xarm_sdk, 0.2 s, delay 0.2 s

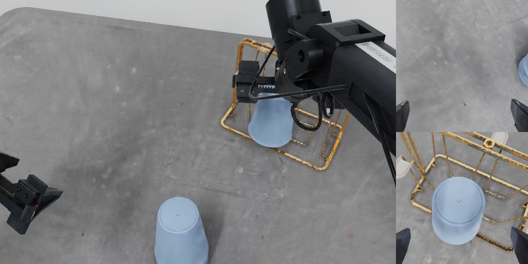R 459 -118 180, 60 6 -79, 11 -99 1, 83. L 216 197 185, 58 -26 -77, -40 -91 1, 84. Camera -27 -81 622, 64 14 -76, 22 -98 0
right.set_servo_cartesian([458.6, -117.8, 179.8, 179.4, -37.4, 6.8])
right.set_gripper_position(711)
left.set_servo_cartesian([216.3, 197.0, 185.2, 179.5, -39.6, -23.5])
left.set_gripper_position(719)

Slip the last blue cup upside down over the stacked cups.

right.set_servo_cartesian([478.2, -113.4, 153.5, 179.5, -37.3, 6.9])
right.set_gripper_position(723)
left.set_servo_cartesian([216.1, 196.9, 185.2, 179.4, -39.6, -23.5])
left.set_gripper_position(720)
